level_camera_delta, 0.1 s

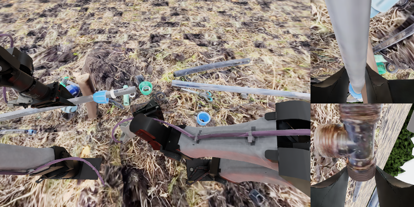R -15 474 248, -32 48 82, -24 -88 42, 40. L -347 455 256, 20 98 3, -15 0 99, 23. Camera 818, -1 88 48, 100 1 0

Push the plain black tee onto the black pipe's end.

R507485508505508505486 L501501497499501499489
